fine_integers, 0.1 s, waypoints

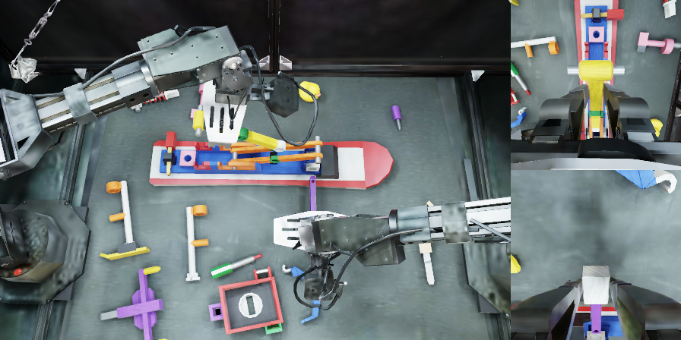R 59 -81 49, 27 0 -96, 0 100 0, 23. L 196 95 189, -1 13 -99, 100 0 -1, 15. Camera -127 -7 849, 35 5 -94, 3 -100 -4
5858,-8078,4948,-2,28696,-67,2329,19635,9516,18927,-21473,-21513,-1367,1514

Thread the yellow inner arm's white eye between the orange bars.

5858,-8078,5148,207,28689,55,0,19684,8016,17427,-21527,-21621,-1308,0
